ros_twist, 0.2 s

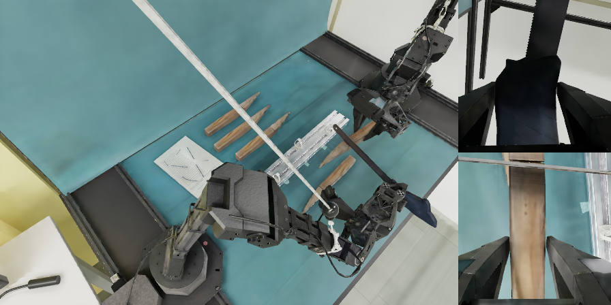R -77 -96 161, 3 23 -97, 99 -13 0, 27. L -237 -1 172, 4 -100 -8, 20 -7 98, 45. Camera -211 496 792, 42 -37 -83, -66 -75 0

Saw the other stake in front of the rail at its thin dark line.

right_twist: {linear: {x: 0.000, y: 0.000, z: 0.000}, angular: {x: 0.02, y: 0.00, z: 0.00}}
right_gripper: {position: 0.000}
left_twist: {linear: {x: 0.137, y: -0.060, z: 0.000}, angular: {x: 0.01, y: -0.01, z: 0.28}}
left_gripper: {position: 0.000}
